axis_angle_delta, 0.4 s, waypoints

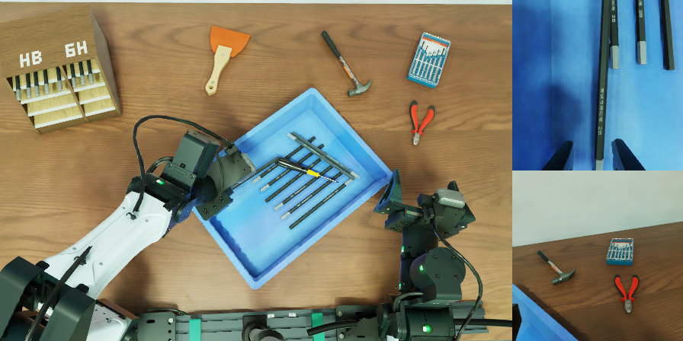R 236 -293 177, 97 -20 -12, -21 -97 -10, 99. L 270 59 70, 31 -38 -87, -84 -54 -7, 24. Camera 30 30 885, 32 -4 -95, -3 -100 3

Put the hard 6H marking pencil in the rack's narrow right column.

left position: 0.4 -0.6 -3.5; rotation: -0.31 -0.25 -0.92 1.6; gripper: 2.4
